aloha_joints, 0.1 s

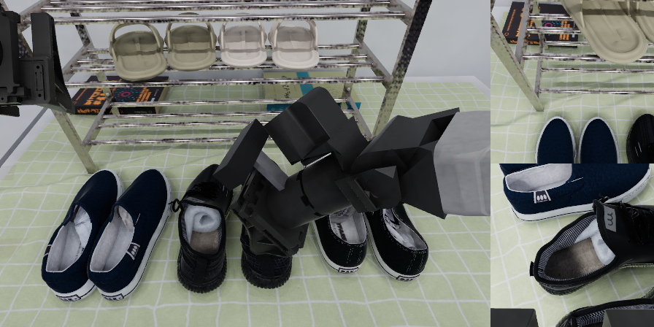R joints 48 90 60 -21 -17 -14, 224 6 99, 18 63 -76, 93 -35 -7, 12. L joints 1 74 81 -50 1 -1, 334 297 266, 74 -1 -68, 1 -100 3, 73. Camera 2 28 484, 72 -1 -70, -2 -100 -1
[0.010, 1.296, 1.419, -0.866, 0.015, -0.019, 0.99, 0.833, 1.576, 1.039, -0.375, -0.291, -0.248, 0.16]

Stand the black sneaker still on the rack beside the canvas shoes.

[0.010, 1.296, 1.419, -0.866, 0.015, -0.019, 0.99, 0.842, 1.554, 0.981, -0.329, -0.282, -0.246, 0.00]
